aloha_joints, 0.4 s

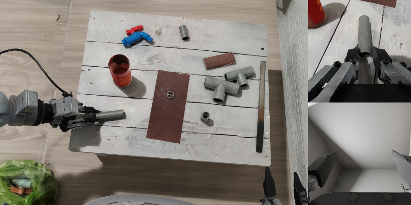R joints -130 65 39 121 113 -19 -56, 238 -245 522, 92 27 28, 19 33 -93, 85. L joints 147 32 -58 -93 -61 -28 20, 377 179 273, 20 -76 -62, -97 -25 0, 21. Camera 129 -3 1239, 30 3 -95, 11 -99 0
[2.574, 0.557, -1.011, -1.620, -1.062, -0.487, 0.346, 0.23, -2.270, 1.135, 0.674, 2.111, 1.972, -0.335, -0.977, 0.92]

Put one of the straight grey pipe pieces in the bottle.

[2.336, 0.473, -0.963, -1.767, -0.946, -0.323, 0.391, 0.00, -2.270, 1.135, 0.674, 2.111, 1.972, -0.335, -0.977, 0.92]
